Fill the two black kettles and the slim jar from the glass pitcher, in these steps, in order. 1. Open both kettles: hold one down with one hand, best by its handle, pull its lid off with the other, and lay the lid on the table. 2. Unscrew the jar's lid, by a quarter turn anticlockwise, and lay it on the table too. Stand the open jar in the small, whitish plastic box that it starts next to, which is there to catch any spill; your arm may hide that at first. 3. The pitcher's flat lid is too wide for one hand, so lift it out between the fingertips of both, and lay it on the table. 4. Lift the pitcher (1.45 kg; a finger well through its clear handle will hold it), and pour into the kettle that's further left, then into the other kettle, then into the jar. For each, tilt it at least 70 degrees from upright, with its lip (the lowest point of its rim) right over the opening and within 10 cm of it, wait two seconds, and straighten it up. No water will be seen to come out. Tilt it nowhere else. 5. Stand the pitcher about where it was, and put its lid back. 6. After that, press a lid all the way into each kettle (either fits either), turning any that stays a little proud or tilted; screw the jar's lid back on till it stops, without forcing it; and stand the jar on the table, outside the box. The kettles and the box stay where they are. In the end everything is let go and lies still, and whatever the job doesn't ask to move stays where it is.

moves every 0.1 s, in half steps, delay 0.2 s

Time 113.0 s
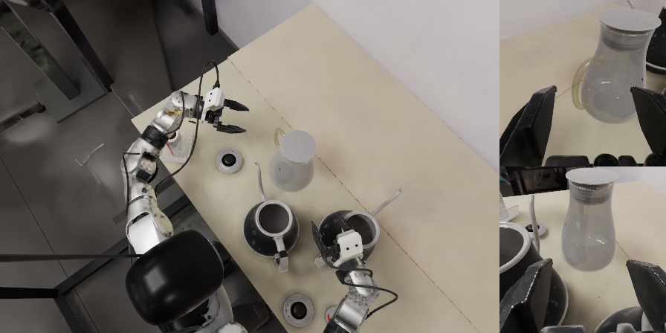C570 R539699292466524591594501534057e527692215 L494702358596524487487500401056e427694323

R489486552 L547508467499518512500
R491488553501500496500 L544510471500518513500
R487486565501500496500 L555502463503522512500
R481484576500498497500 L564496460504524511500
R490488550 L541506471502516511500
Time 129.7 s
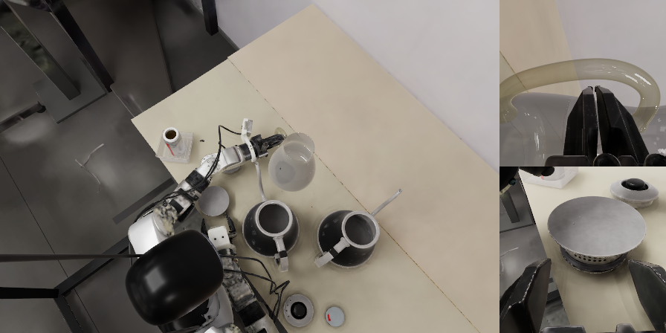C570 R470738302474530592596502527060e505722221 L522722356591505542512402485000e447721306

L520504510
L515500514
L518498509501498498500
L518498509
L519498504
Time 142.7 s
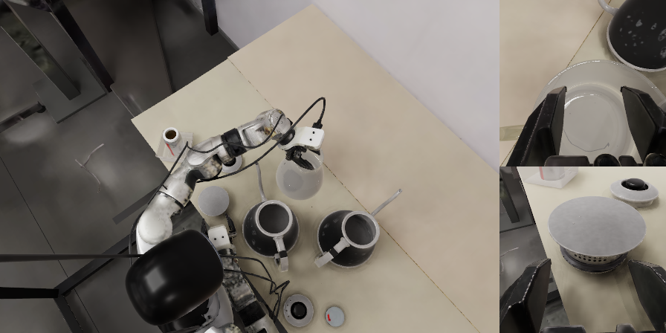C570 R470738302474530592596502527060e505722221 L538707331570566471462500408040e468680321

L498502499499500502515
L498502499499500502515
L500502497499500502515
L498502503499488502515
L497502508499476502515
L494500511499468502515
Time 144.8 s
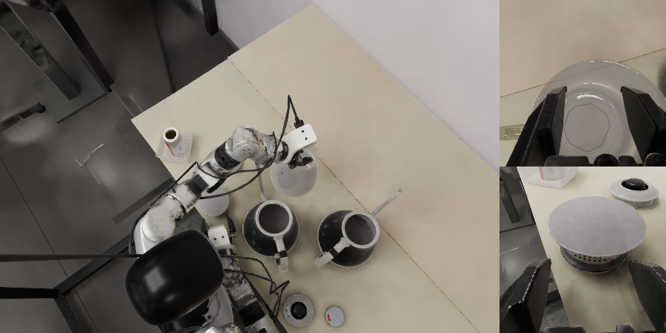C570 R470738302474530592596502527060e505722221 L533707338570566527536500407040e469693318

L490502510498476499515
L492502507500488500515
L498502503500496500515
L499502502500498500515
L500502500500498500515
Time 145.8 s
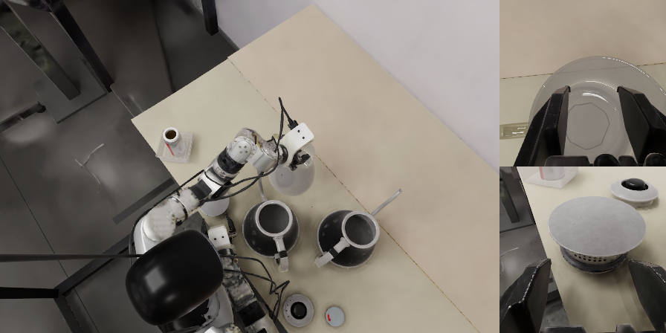C570 R470738302474530592596502527060e505722221 L531708340564567538552499415035e472696315

L502496501
L502496501
hold
L502476501504500495500
L500456503507500490500
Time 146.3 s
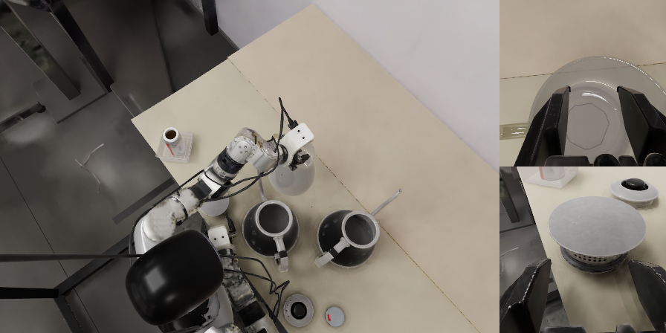C570 R470738302474530592596502527060e505722221 L531708340564567538552499415035e472696315

L492436504513498480500
L486426505514498471500
L480438513519498464500e458520523
L475458521522498464500e431530533
L472472521525502463500
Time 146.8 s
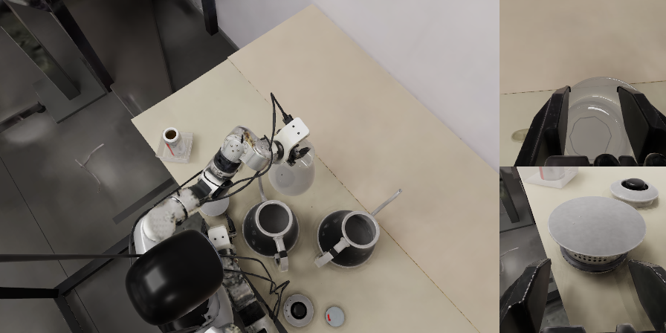C570 R470738302474530592596502527060e505722221 L529698342570556545554500416035e470697315

L476474509524508461500
L458476523525504459500
L446476530527502457500
L436484530524502461500
L429484529523504462500
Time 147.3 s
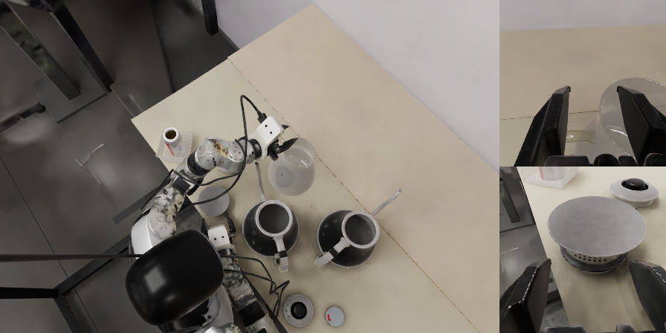C570 R470738302474530592596502527060e505722221 L520697348581530551553501415035e451706319

L431486526519504467500
L436500522516502475500
L439516519514502481500
L439530519511502486500
L460544517510498490500
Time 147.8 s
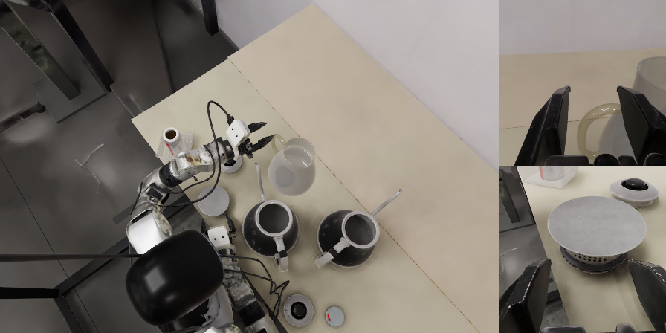C570 R470738302474530592596502527060e505722221 L507701352587508549550499413035e430714313

L481556516509494494500
L494564511510492497500
L495550506509494502500
L505540506509494502500
L514534505507494500500
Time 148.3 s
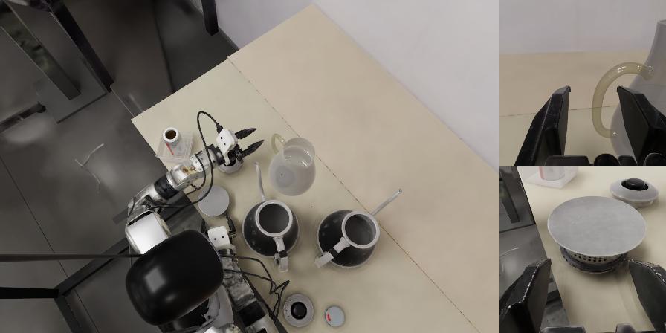C570 R470738302474530592596502527060e505722221 L502713354587500550550500413035e425720304

L518534506506492499500
L514528505504492501500
L510524507504492501500
L506520505504494501500
L505516506504494501500
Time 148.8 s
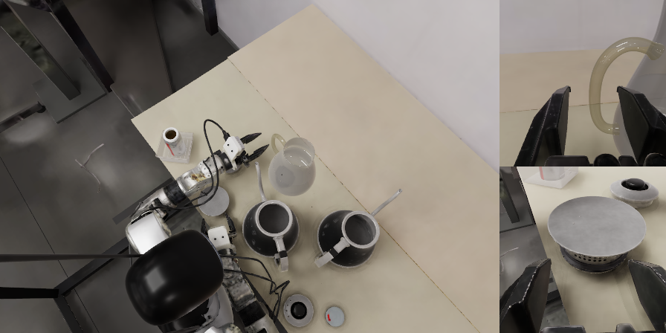C570 R469738302474530592596502527060e505722221 L506719354585498553553503415035e429722302

L505516504504496501500
L505516504
L505516504503496500500
L502510504
L499506502
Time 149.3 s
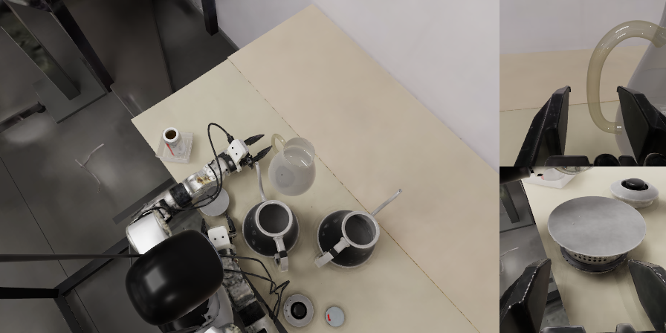C570 R469738302474530592596502527060e505722221 L508722354584496554555505416035e432724301

L496502502
L496502502
L496502502
L496502502
L496502502
L496502502
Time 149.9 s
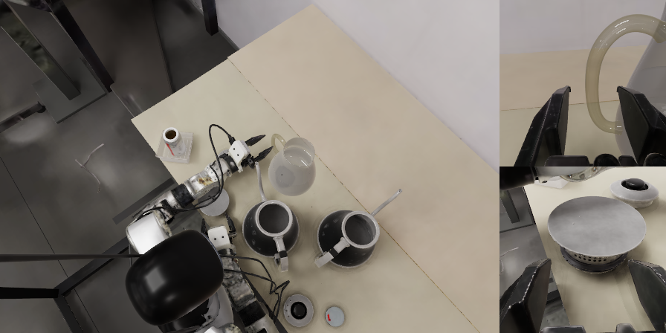C570 R469738302474530592596502527060e505722221 L508723354583496555555505417035e433724301

L496500502
hold
hold
hold
hold
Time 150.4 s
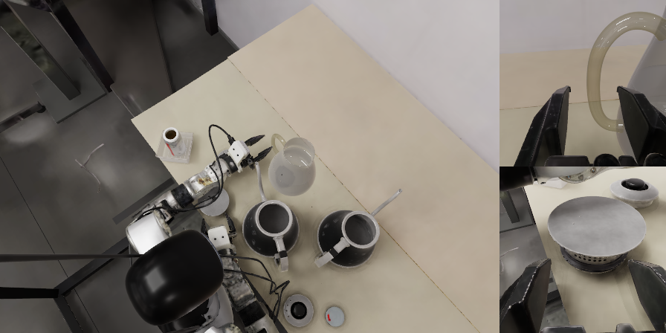C570 R469738302474530592596502527060e505722221 L508724355583496555556505417035e433724301

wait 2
L516500509500498500500
L531500518
L541502523499496502500
L540506520
L529508511
L522510511
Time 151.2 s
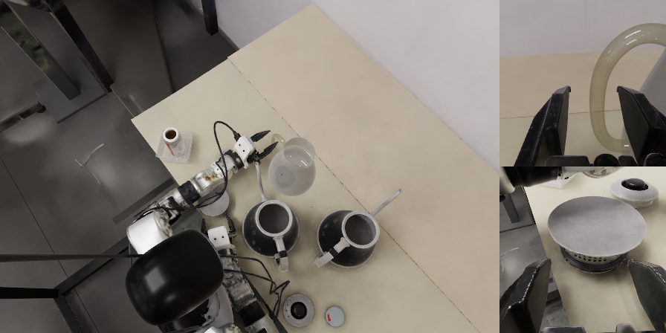C570 R469738302474530592596502527060e505722221 L513722358582495557557505418035e438723303

L521504508
L524500508
L518502503
L516502502
L519500501
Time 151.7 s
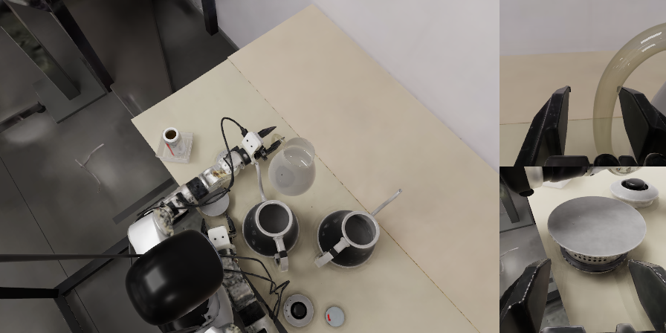C570 R469738302474530592596502527060e505722221 L517723361581496559559505419035e443722305

L520498503
L520498503
L519498501
L514498498502502501466
L511498496502502501466
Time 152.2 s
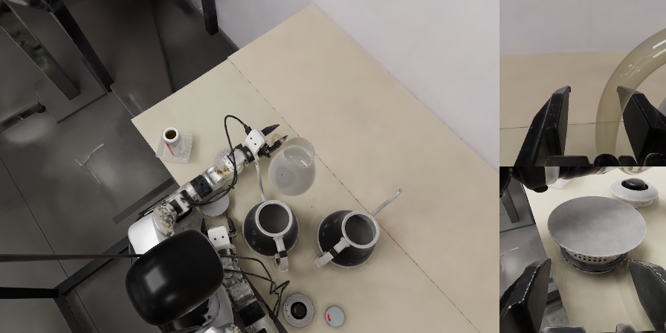C570 R469738302474530592596502527060e505722221 L519723363581497559559505419035e446721306

L509496494503504500481
L506498499503502500487
L505498496502502501488
L504498498502502501488
L505498496502502501488
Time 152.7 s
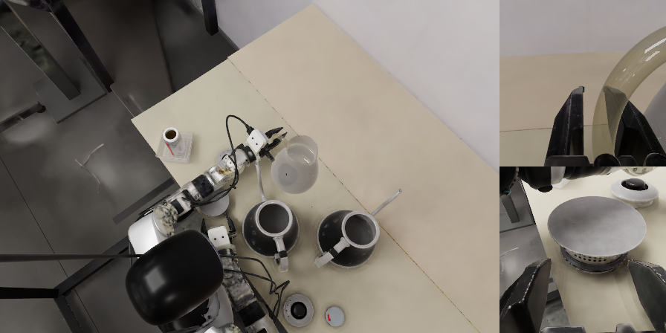C570 R469738302474530592596502527060e505722221 L520723363581496558558505419013e447721306

L505498496
L504498498
hold
hold
hold
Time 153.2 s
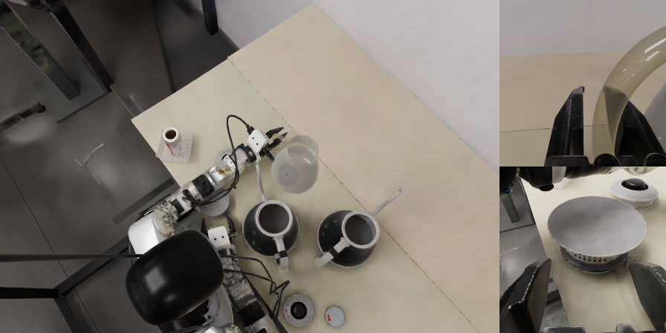C570 R469738302474530592596502527060e505722221 L520723363581496558558505419013e447721306

L500496500494500495490
L500494500487500490490
L500490500477502483490
L500486500471502479490
L500480500464500471490
L500474500462500467490
L500468500465500467490
L500458500469500465490
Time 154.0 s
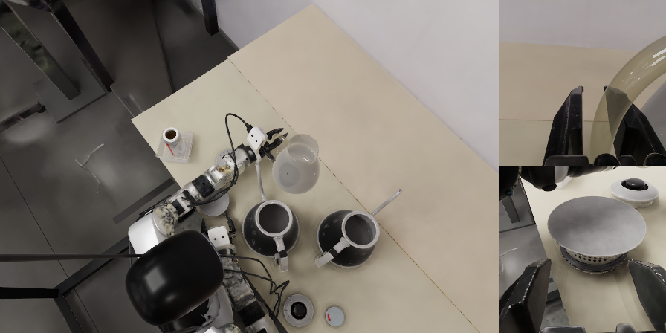C570 R469738302474530592596502527060e505722221 L520725363581501558558489419014e447721306

L502446501473500465490
L502436504476500462490
L504426505485500464490
L504416505493498462490
L505410506501498466490
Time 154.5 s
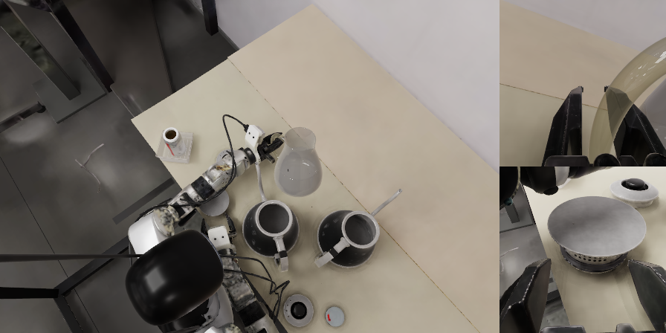C570 R469738302474530592596502527060e505722221 L520729361581510558557465426015e448722304

L505408506507498468490
L504412508508500469490
L504414508510500470490
L504416508510500470490
L507416508510500470490
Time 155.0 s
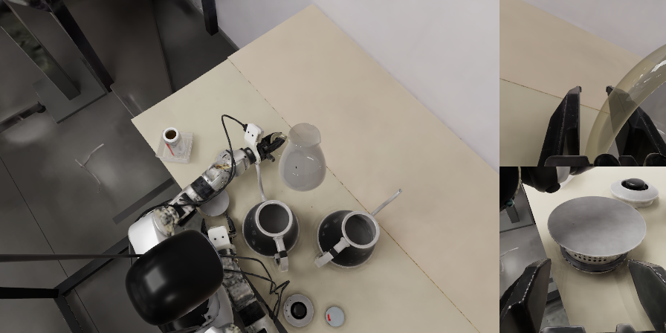C570 R469738302474530592596502527060e505722221 L520728361581511558557459429018e448723304

L507416508510500470490
L505418506510500470490
L505424506510500473490
L504438505510500480490
L502466504506500489490
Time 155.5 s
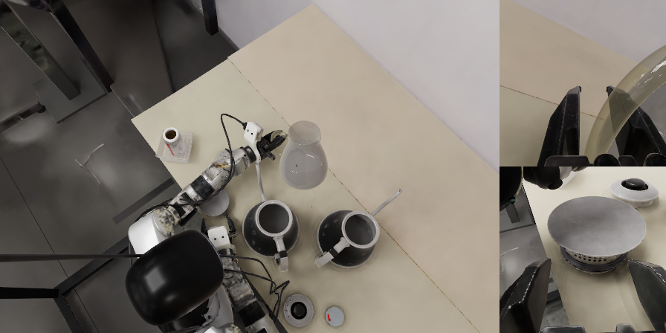C570 R469738302474530592596502527060e505722221 L520724362581507558555457428018e448722304

L500496500
L500510500
L500510500
L510482497511506508490
L520450497522514514490
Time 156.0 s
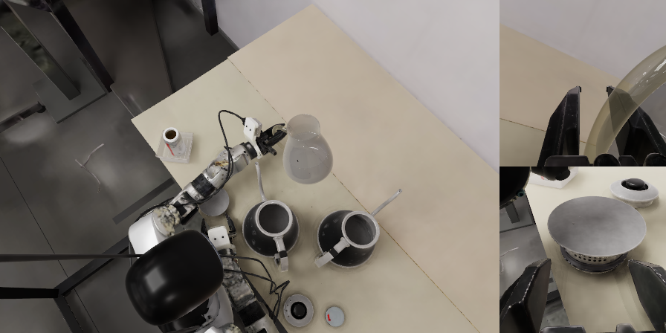C570 R469738302474530592596502527060e505722221 L521717362581497558551455427018e449721306

L533440492529524514490
L544442485530532510490
L547460483527536510490
L543482489523532517490
L540484493516530515490
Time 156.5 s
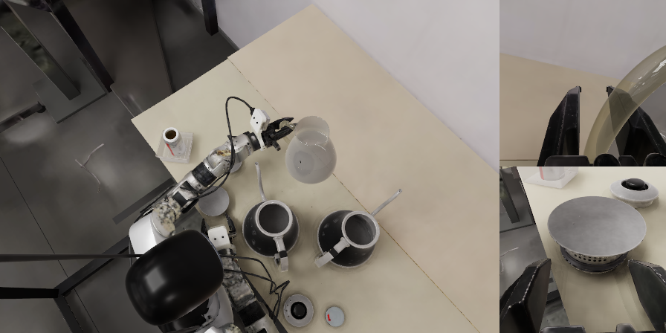C570 R469738302474530592596502527060e505722221 L527706361590494543540472413018e451716312

L543476489512534511490
L539466484512536507490
L535464483515534506490
L522466484520528507490
L515470484523524509490
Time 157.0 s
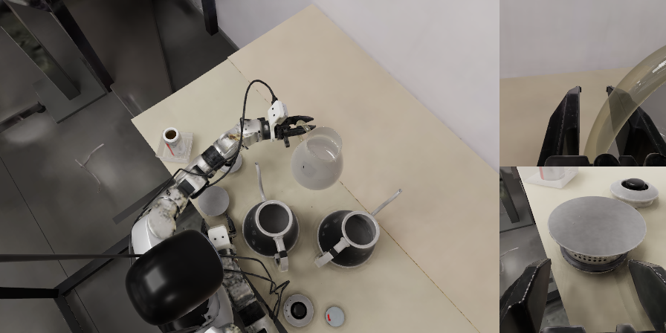C570 R469738302474530592596502527060e505722221 L538698355599495512511487401018e458705319

L506472482526522509490
L503468480527520507490
L499480494516508505490
L499494512
L499504522495490504490
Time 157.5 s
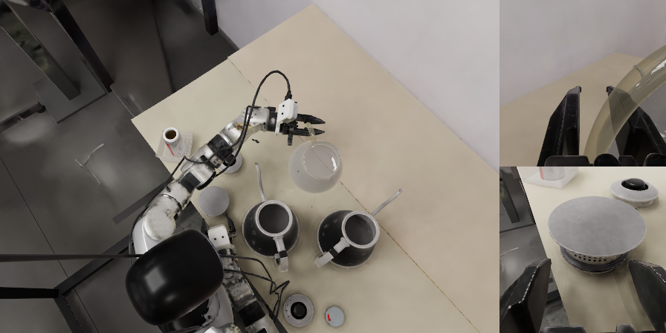C570 R469738302474530592596502527060e505722221 L542689347599499486486510401018e462696321

L498502526493490502490
L499498524492490501490
L499498524492490501490
L499500519493490500490
L498498513494494501490
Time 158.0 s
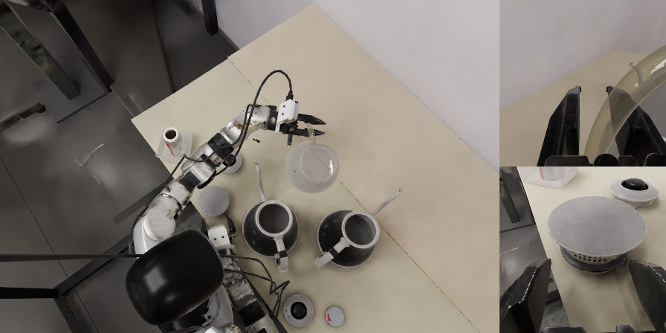C570 R469738302474530592596502527060e505722221 L542688347599500485485512402018e463695321

L498494506
hold
hold
hold
hold
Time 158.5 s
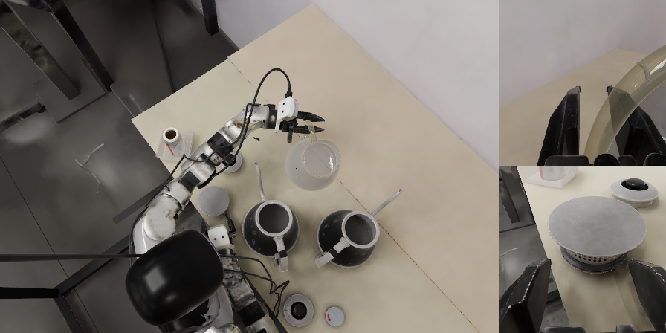C570 R469738302474530592596502527060e505722221 L541689349599501488488510401018e462694321

hold
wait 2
L490498493512506507490
L480494487524510515490
L482492477533518519490
L491498471535524521490
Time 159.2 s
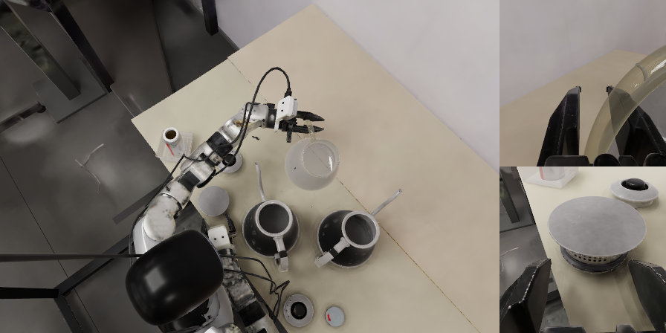C570 R469738302474530592596502527060e505722221 L540687349599502487486511402018e462693322

L500504470531526518490
L498508476531526518490
L498508476531522515490
L497506470530524513490
L495500459531524508490
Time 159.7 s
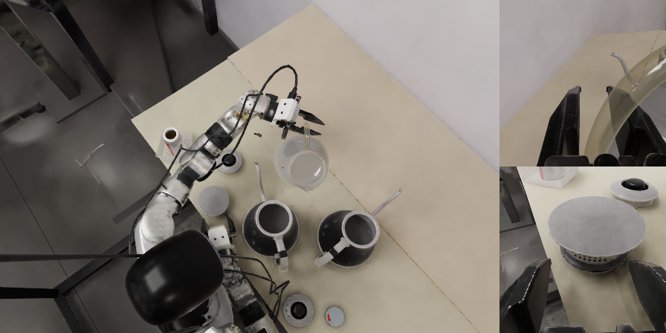C570 R469738302474530592596502527060e505722221 L538681341594515468465533412018e463686323

L492494457532522504490
L489488454534518501490
L487484458536516499490
L488488466535512496490
L489494474535508496490
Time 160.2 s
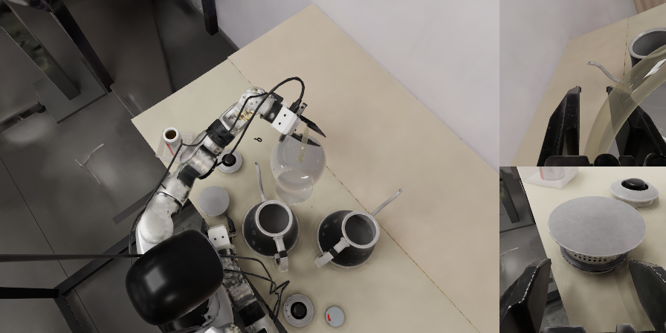C570 R469738302474530592596502527060e505722221 L536675330586523454449554433018e464682323

L490494483538504493490
L492498487538500493490
L496504492536498492485
L500504497532496491488
L503508510520492493489
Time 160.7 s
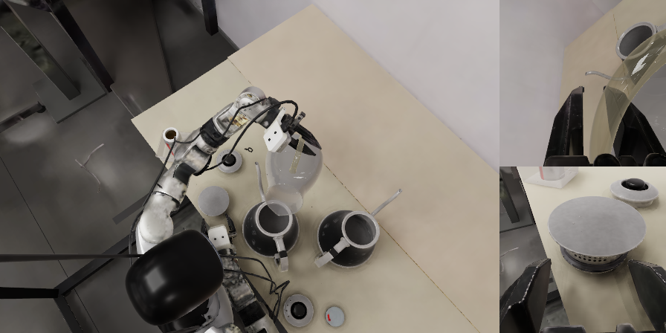C570 R469738302474530592596502527060e505722221 L532669321582531451447575459013e461681324

L503510512520492493489
L503510512522490491490
L505510514520490493490
L506508515520490490490
L506508512523490489490
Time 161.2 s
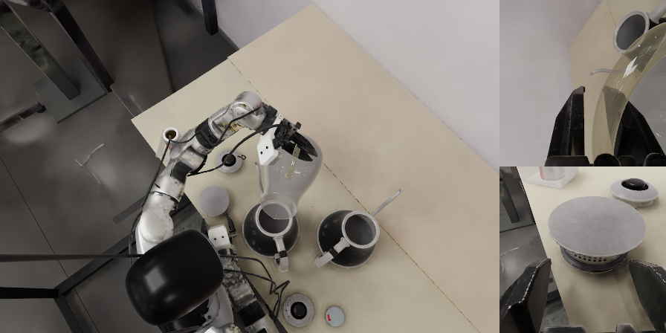C570 R469738302474530592596502527060e505722221 L530668318582536455452585480012e458681325

L506506515520490490490
L510508517509488494490
L513506522498488496490
L514506525495486496490
L513506527494486498490
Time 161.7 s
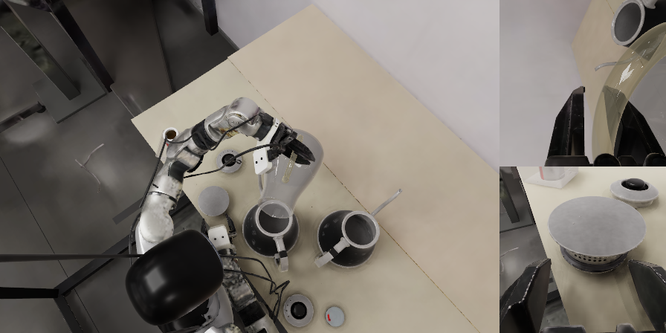C570 R469738302474530592596502527060e505722221 L529668315582539459456590496012e456681326

L513506527494486498490
L511506523496490499490
L506504515496494499490
L502502507
hold
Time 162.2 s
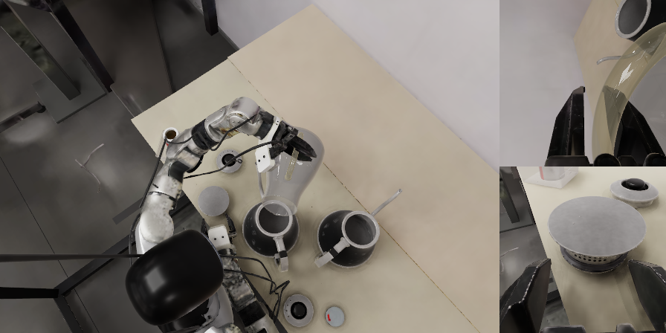C570 R469738302474530592596502527060e505722221 L530668319585537462457590492012e456681326

L500498497
L501496496
L500496497
L500496497
hold
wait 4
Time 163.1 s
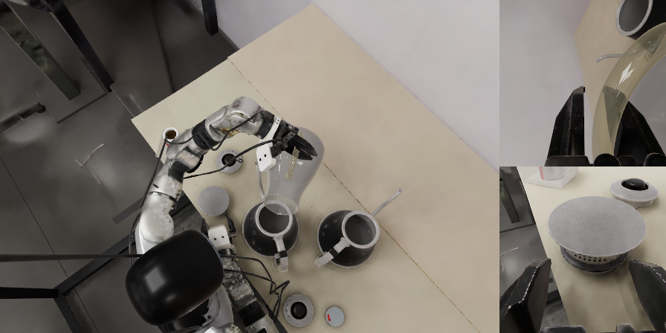C570 R469738302474530592596502527060e505722221 L530669319585537463457590491012e456682326

hold
hold
hold
hold
hold
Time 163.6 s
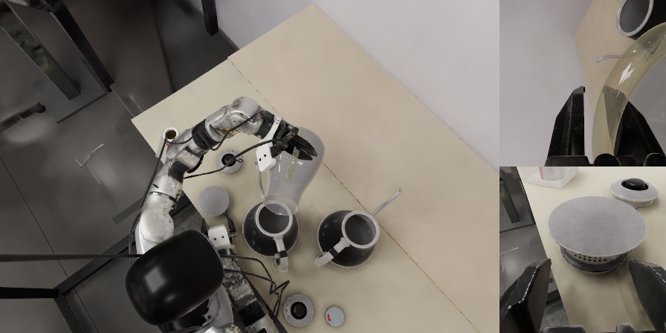C570 R469738302474530592596502527060e505722221 L530669319585537462457590491012e456681326

hold
hold
hold
hold
hold
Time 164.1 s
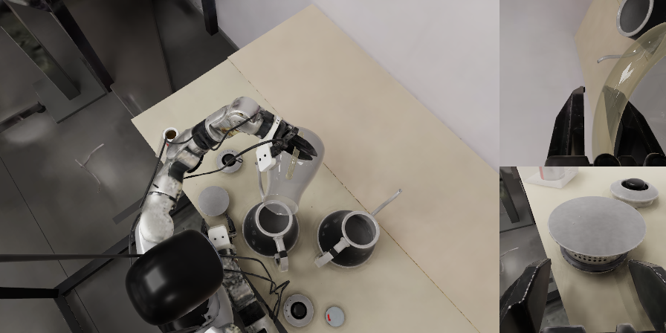C570 R469738302474530592596502527060e505722221 L530669319585537462457590491012e456681326

hold
hold
hold
hold
hold
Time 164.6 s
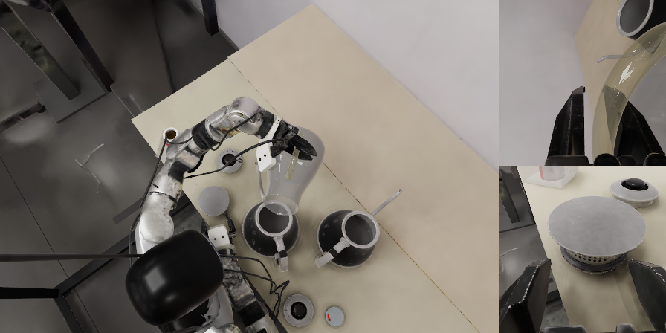C570 R469738302474530592596502527060e505722221 L530669319585537462457590491012e456681326

hold
hold
L504508515486498505490
L507514528471496509490
L511518538460494513490
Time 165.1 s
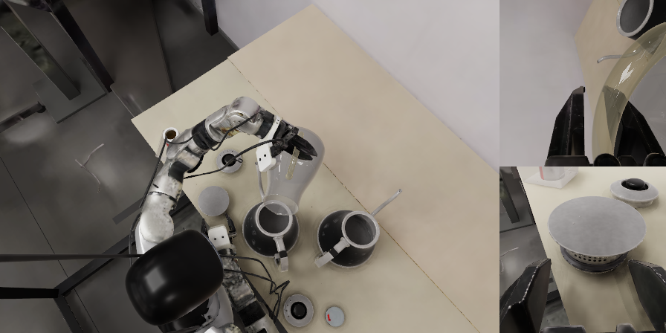C570 R469738302474530592596502527060e505722221 L530669319585537462457590490012e456681326

L512518541458494513490
L513518540458494513490
L513516537457492511490
L515516536459488512490
L517516535460488510490
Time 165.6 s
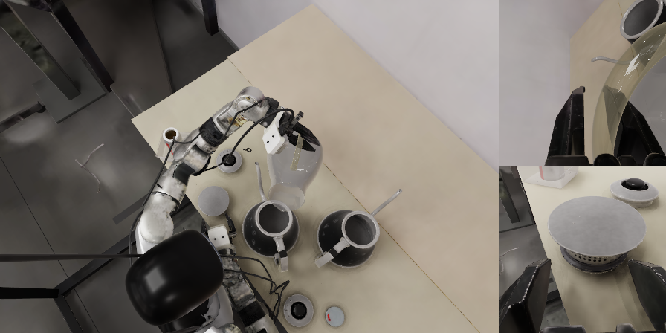C570 R469738302474530592596502527060e505722221 L533672327584532457451579463012e461682324

L517518530458486509490
L517518527460484507490
L518516526460482507490
L521516525460482507490
L519516521460482507490
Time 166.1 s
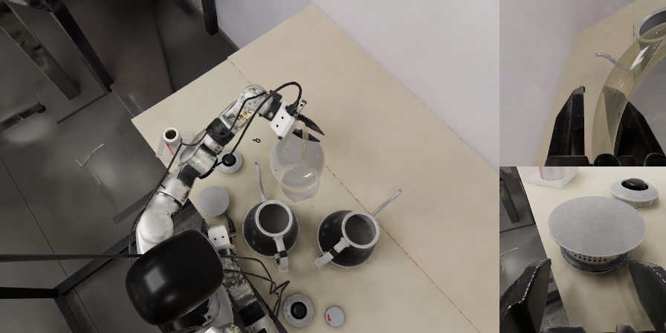C570 R469738302474530592596502527060e505722221 L537676335588524459454561436012e464682323

L516514515461484506490
L516510509460484503490
L516512505463486503490
L516514502463486503490
L514514501463486500490
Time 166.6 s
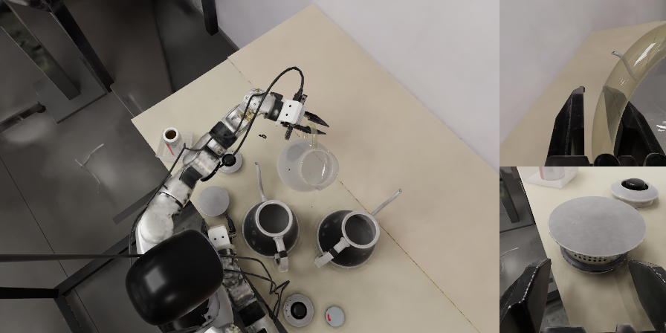C570 R469738302474530592596502527060e505722221 L541681341594516470466536413012e466684322

L514516498464488498490
L514512491464490495490
L514514491466490492490
L512520494467488491490
L511532498472486487490
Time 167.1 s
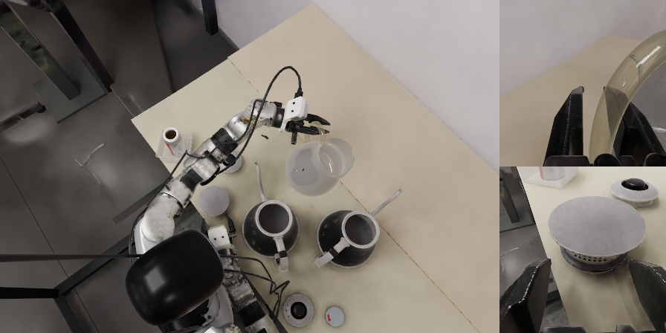C570 R469738302474530592596502527060e505722221 L544688346598512486485507401014e465690321

L513540502475484484490
L520522500491490486490
L528498496507498488490
L531454478528512493490
L532424457541524498490
